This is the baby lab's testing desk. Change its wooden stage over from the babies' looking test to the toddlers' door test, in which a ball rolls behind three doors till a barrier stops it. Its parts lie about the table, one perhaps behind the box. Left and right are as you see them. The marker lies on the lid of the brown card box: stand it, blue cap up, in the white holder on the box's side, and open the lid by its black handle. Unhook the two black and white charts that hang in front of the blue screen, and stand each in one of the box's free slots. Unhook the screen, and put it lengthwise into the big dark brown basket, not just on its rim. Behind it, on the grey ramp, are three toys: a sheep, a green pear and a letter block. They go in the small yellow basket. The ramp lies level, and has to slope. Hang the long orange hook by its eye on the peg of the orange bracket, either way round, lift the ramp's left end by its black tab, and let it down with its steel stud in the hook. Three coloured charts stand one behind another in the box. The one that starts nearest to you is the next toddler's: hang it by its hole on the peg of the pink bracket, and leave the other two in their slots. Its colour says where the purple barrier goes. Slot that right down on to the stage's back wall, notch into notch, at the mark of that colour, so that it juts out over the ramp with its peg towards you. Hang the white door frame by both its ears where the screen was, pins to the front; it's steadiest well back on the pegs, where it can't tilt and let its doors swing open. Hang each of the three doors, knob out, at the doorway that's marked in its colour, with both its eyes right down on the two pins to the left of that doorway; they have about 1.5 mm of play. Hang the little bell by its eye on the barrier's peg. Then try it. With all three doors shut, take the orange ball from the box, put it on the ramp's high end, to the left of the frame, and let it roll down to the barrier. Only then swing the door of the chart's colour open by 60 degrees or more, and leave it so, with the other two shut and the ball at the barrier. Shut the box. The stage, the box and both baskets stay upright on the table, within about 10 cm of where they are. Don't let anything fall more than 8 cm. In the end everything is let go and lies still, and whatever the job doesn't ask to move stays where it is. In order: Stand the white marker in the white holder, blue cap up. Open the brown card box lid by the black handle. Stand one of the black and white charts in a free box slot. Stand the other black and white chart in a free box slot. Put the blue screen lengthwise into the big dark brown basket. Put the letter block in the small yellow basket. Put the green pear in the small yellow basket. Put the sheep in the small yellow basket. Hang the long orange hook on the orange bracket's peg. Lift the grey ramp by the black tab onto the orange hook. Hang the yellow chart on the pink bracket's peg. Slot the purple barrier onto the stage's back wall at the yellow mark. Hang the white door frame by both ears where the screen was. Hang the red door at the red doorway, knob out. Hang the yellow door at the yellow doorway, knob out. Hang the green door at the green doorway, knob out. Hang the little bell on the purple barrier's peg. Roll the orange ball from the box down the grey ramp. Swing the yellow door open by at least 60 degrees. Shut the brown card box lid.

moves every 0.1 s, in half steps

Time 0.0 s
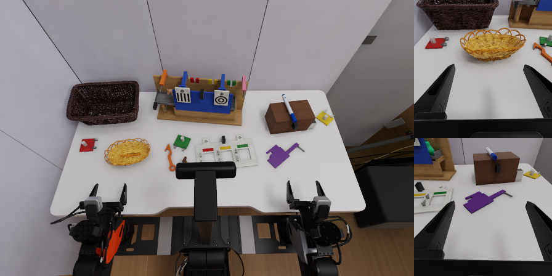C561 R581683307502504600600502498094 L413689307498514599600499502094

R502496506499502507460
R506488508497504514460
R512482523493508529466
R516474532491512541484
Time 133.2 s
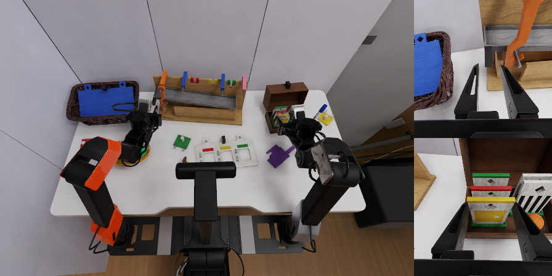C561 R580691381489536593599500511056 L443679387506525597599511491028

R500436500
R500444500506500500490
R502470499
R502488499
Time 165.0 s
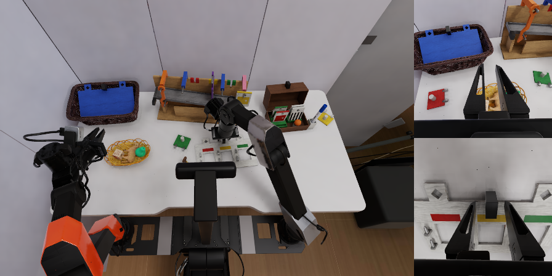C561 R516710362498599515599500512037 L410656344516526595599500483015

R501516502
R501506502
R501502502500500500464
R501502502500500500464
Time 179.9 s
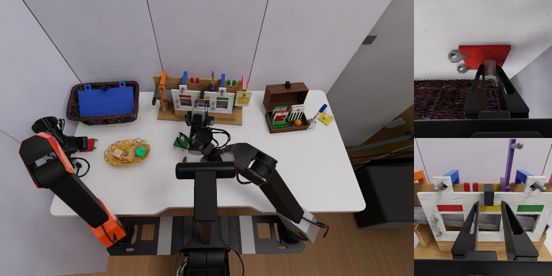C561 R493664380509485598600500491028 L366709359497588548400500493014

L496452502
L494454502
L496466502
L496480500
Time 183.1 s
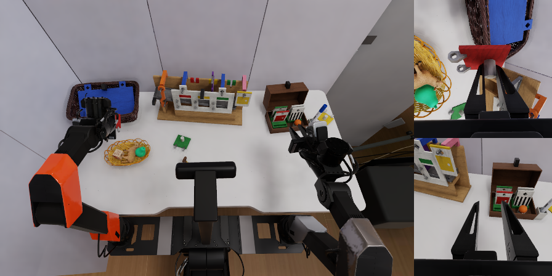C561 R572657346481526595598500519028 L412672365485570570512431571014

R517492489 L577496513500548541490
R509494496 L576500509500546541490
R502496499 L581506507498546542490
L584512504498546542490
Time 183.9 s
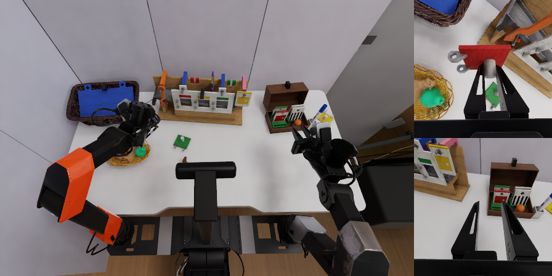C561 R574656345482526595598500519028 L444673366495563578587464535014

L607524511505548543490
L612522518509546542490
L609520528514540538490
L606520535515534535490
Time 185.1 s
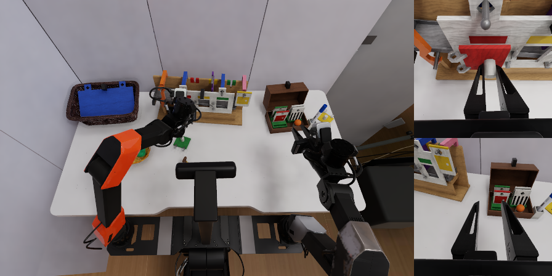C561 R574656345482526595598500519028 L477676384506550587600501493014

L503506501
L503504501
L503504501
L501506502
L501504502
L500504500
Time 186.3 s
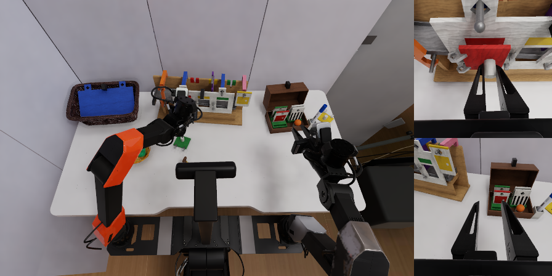C561 R574656345482526595598500519028 L478677386507549587600501492014

L505502522
L502510514
L500516506
L500522500
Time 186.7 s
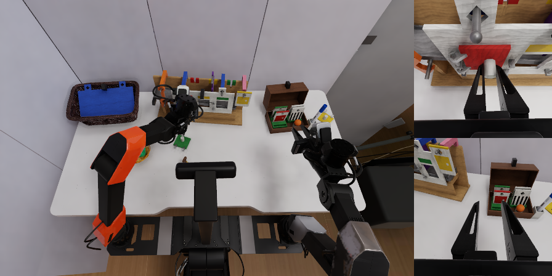C561 R574656345482526595598500519028 L479678388507549587600501492014

L498524501
L498526501
L500526500
L500516500
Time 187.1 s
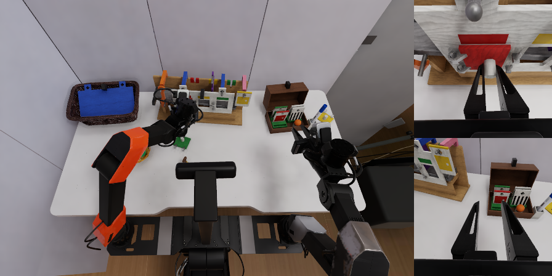C561 R574656345482526595598500519028 L479682389507549587600501492014

L500508500
hold
hold
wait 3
R505504502498504505514 L499502498499500498526
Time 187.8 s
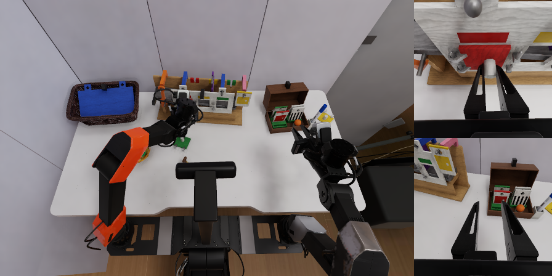C561 R574656345482526595598500518031 L479683389507549587600501492017

R513506505494508511514 L499502498499500498526
R528512510490516524508 L498502501500500500519
R539514516486522534500 L498498501
R547518519483528542500 L499492492
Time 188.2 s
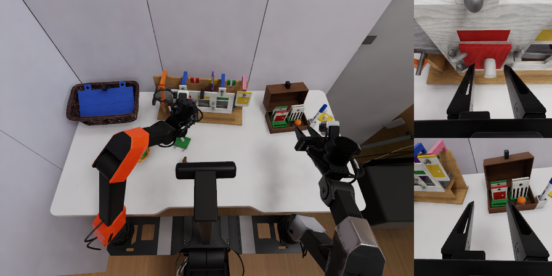C561 R578657346487529595598516508042 L479683389507549587600501492038

R552520521483534546500 L501486482
R555522522485536546500 L499476468
R556522524485536546500 L499468457
R554522525485536547500 L498472464
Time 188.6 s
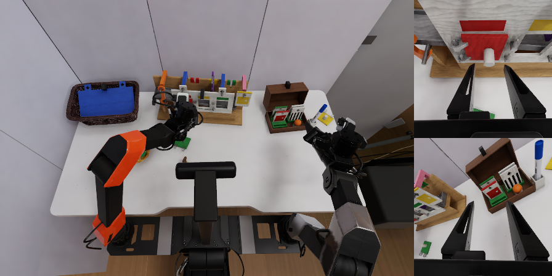C561 R590661350500537593583552479042 L478681383507550586600501492038

R554524525485536547500 L498478475
R552526526485536546500 L497486488
R553528528486538545500 L500492494
R551528528487538547500 L498494496
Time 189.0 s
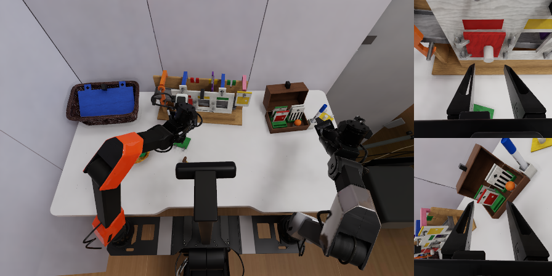C561 R600665355510546588552573456042 L478679381507549587600501491038

R550530526487538547500 L499494498
R552532526489538546500 L501492497
R552532526489538546500 L501492497
R551536524488540544500 L501494497
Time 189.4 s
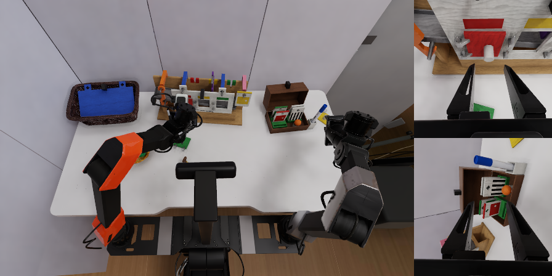C561 R609669359516556581510581442042 L478679381507549587600501492038

R550536526488540544500
R547538524488540544500
R549540523490540543500
R546542522490540543500
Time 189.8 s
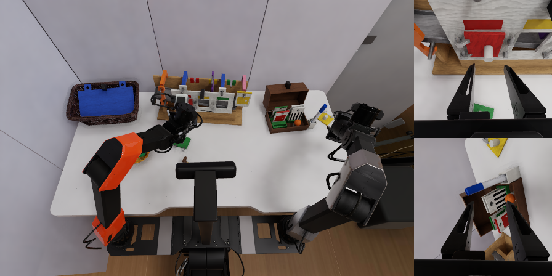C561 R618675363519566573467574441042 L478679381507549587600501492038

R545542520491542545500
R543542519491542545500
R541542520490540543500
R538544519490540543500
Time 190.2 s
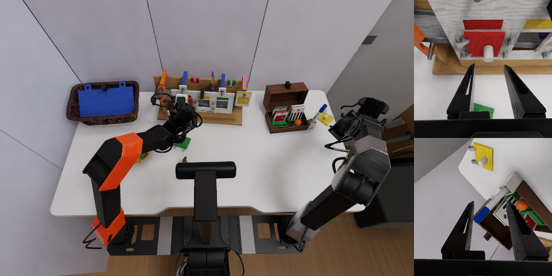C561 R626681366517575564430554454042 L478679381507549587600501492038

R538544519490542543500
R536546517490542543500
R533546521490542543500
R532550524492544543500
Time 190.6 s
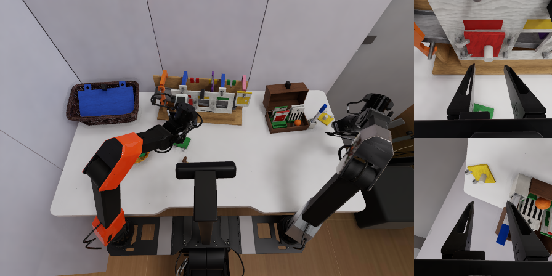C561 R632688369511582556406527479042 L478679381507549587600501492038

R531552526492544543500
R526552526491536536500
R522548527494530531500
R514542533495520519500
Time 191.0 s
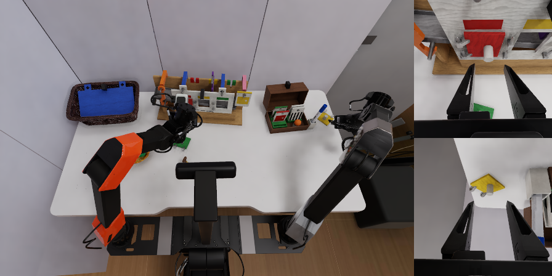C561 R636694374504586551400504501042 L478679381507549587600501492038

R508538540496510510500
R502530536497504503500
R497526529
R498516516
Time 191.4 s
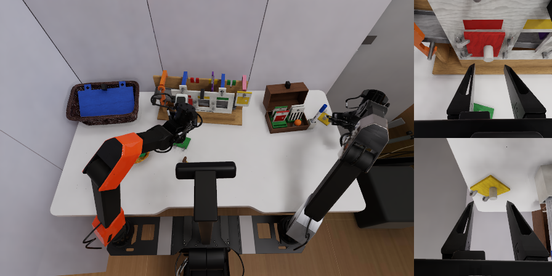C561 R638700380503587550400500506042 L478679381507549587600501492038

R499508507
R499504503
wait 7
R500506511500500500494
R498510520500500500494
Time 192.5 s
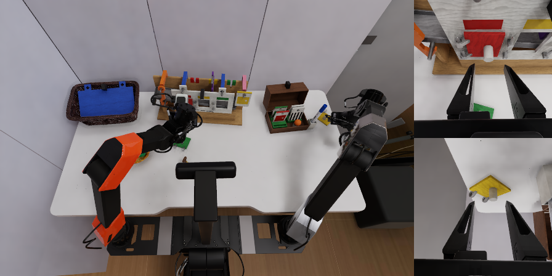C561 R637701382503587549400500506039 L478679381507549587600501492038

R493524540
R492534553
R494542548
R498546536498500501500
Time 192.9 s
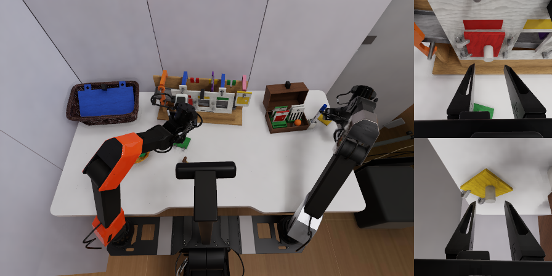C561 R636706390503587550400500506037 L478679381507549587600501492038

R500538522
R500528515
R501514508
R502504504
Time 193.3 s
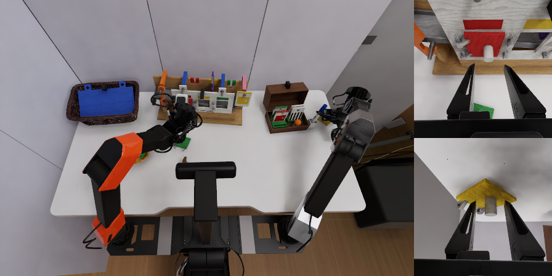C561 R636711393503587549400500506037 L478679381507549587600501492038

R503500501502500499464
R502498499502500499464
R499498498501502502479
R499500498499502503487
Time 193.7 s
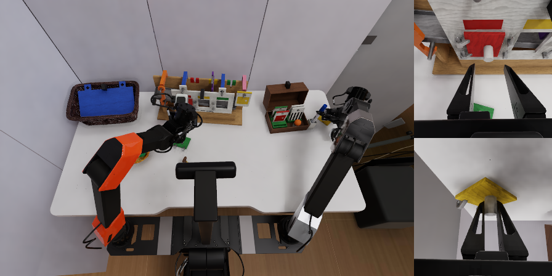C561 R636711393504587550400500507015 L478679381507549587600501492038

R502500499500500500487
R502498499500500500487
R500486494
R500476489
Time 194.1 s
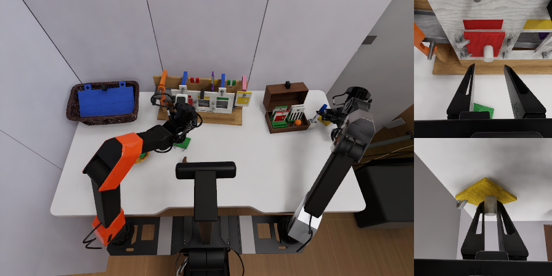C561 R636711393503587549400500507015 L478679381507549587600501492038

R501466478
R505458470
R509460455
R512464445
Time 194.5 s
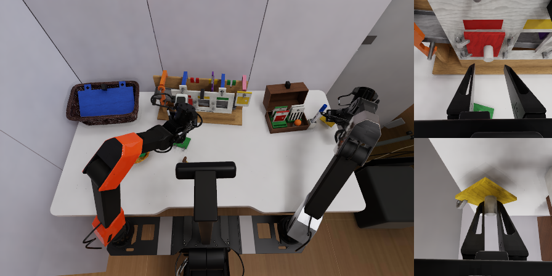C561 R637705386503587549400500506015 L478679381507549587600501492038

R511472454
R508478468
R503488486
R500494496
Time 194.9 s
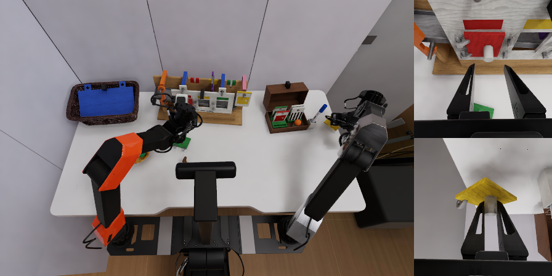C561 R638702380503587549400500507015 L478679381507549587600501492038

hold
hold
R503496501
R503496501
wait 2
R498494490500498496490 L490496498502502499500
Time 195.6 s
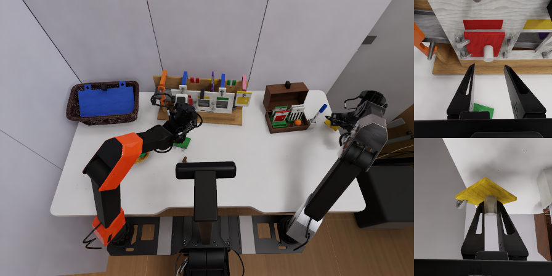C561 R638701380503587549400500507015 L478679381507549587600500491038

R495490483499496492490 L481490495
R487474458494494485490 L458480483502506499500
R480460441492492477490 L439468474502508499500
R462446425493486468490 L408460463503510497500
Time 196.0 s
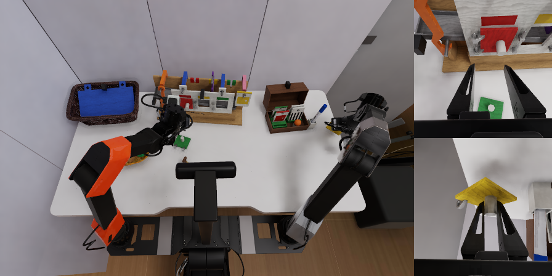C561 R636698371512589545401513501015 L470676377512549586599501486038

R446438419493480462490 L393454456505512496500
R427440431494472461490 L379454449508508494500
R419444443498466460490 L381456444510506493500
R408454463501458461490 L380458438512504493500
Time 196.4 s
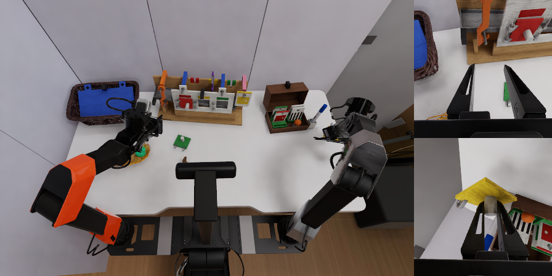C561 R625690360526586543408536482015 L451671369519547586598499479038

R402458479503452462490 L384458436515502494500
R393462498507448465490 L384456432517498495500
R390466507509446466490 L388456430518498497500
R384468514510444467490 L394458430519494499500
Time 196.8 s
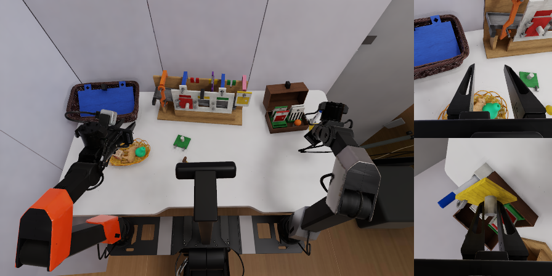C561 R606684359529578556433558454015 L429664357523538590597497476038

R381470518512444471490 L402460433518490501500
R376470515512442473490 L422468444516490502500
R375474512512442473490 L437472455513490501500
R372478506513442475490 L459484470509494501500
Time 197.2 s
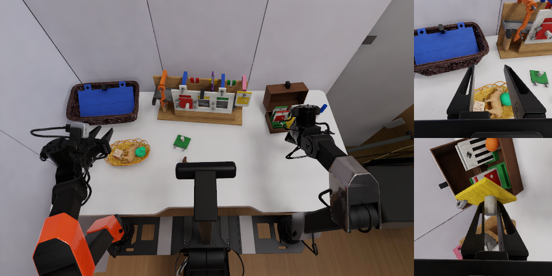C561 R579678362517566573474574438015 L412657346518527594598499482038

R372482500513444475490 L473490481507494501500
R372488491514444472490 L487498490
R373494487514444470490 L496500495
R374498484513446469490
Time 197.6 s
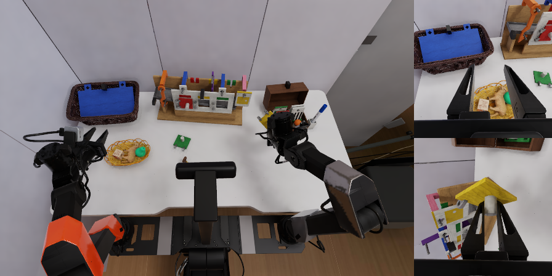C561 R554675361498556582515582444015 L410656344516526595599500484038

R373500487514448466490
R368506495516452465490
R363510504518454466490
R360514518517460469490
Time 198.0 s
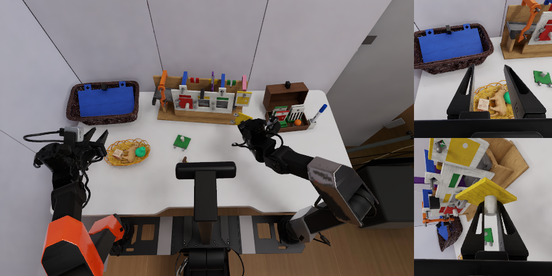C561 R528674361482547586551579467015 L410656344516526595599500484038

R361514531518468471490
R369520545520474474490
R374528551517480478490
R399532554513486484490
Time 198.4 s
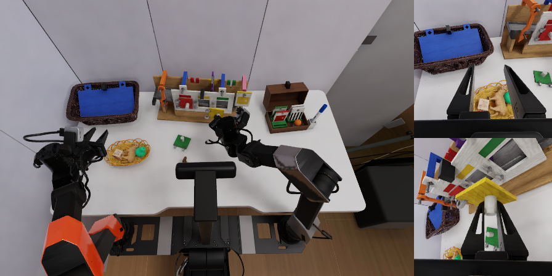C561 R507674368475539589567573487015 L410656344516526595599500484038

R416530553511488489490
R454526554505494491490
R478518557
R499512548
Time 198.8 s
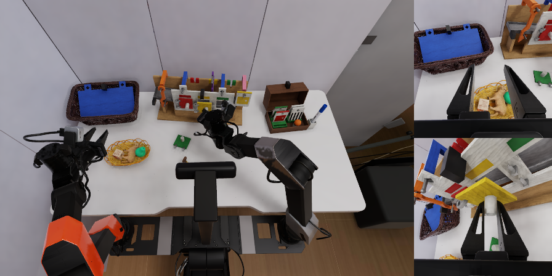C561 R496677379472535589571570495015 L410656344516526595599500484038

R502508536
R498508516
R499506507
R498506501
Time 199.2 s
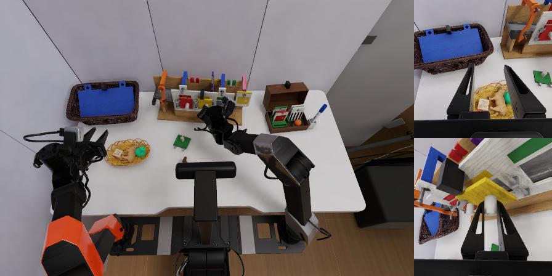C561 R496677382472535589571570495015 L410656344516526595599500484038

R500504500
hold
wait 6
R496502510
R492504521497500503490
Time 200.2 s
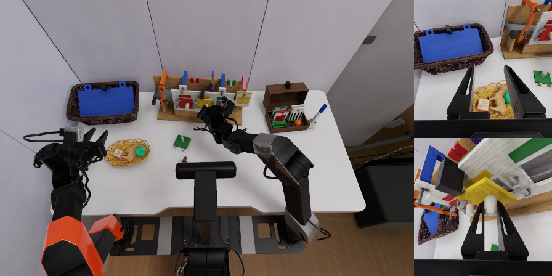C561 R496677383472535589571570495015 L410656344516526595599500484038

R495506524
R499506524
R502512514
R502516506
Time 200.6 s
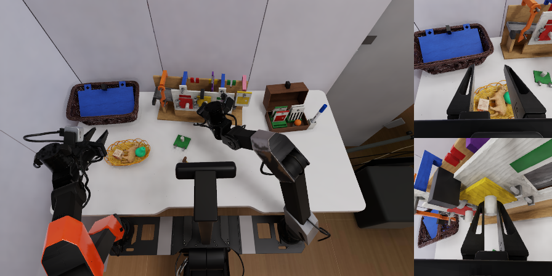C561 R496678387472536589570571494015 L410656344516526595599500484038

R500522500
R499524498
R499526498
R500526500
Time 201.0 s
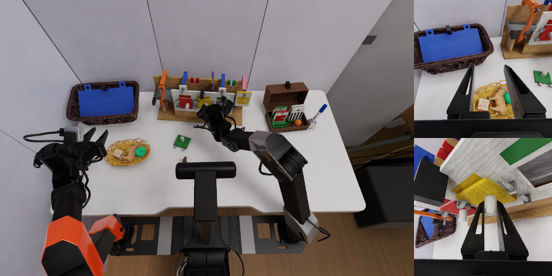C561 R495682387472536589570571494015 L410656344516526595599500484038

R500516500
R500508500
hold
hold
R499502498500500500525 L508504508494502500508
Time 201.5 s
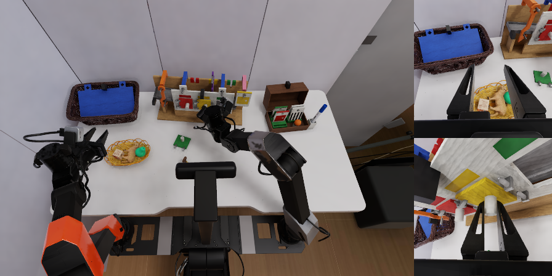C561 R495684387472536589570571494018 L410657344516526595599500484040

R499502498500500500525 L515510515490506502508
R500502500500500500519 L534522529477512503500
R500500500 L545536540467514503500
R503494488 L571550550452518505500
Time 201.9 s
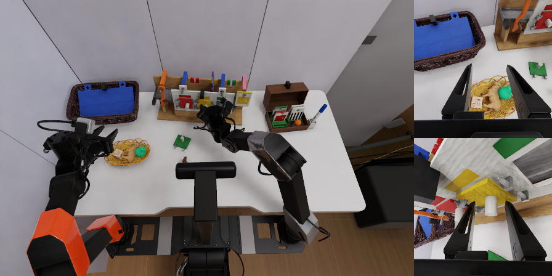C561 R496684387472536589571571493039 L417661348521542588597500477046

R505488476 L590562558441520505500
R512482462 L610570555439520509500
R514474451 L617576550438516513500
R532472452502498495500 L626578536443514515500
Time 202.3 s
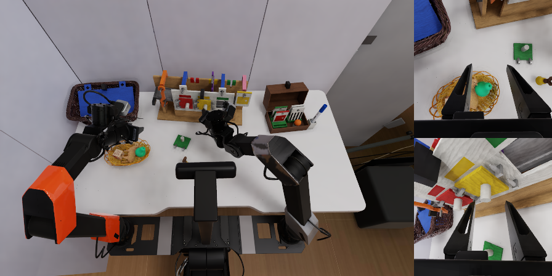C561 R498683380472538588572569493039 L437672357526573563594495468046

R545468457502496490500 L626578527448510520500
R574458460506496484500 L624582515456506523500
R598450459508496479500 L621582508460504523500
R615446460510496478500 L601576503467504520500
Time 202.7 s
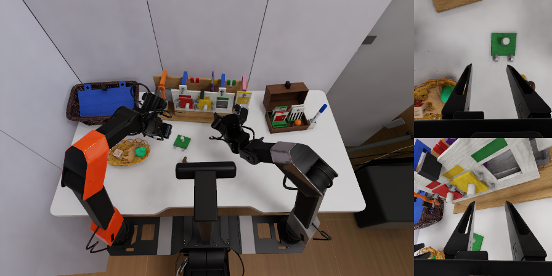C561 R510678373474539588580560497039 L458683358517589541594497466046

R622442459510494478500 L585568505473502518500
R625444456510494476500 L553564508481500512500
R624446454511492476500 L533560512490500507500
R623450448514492477500 L513550510493498505500
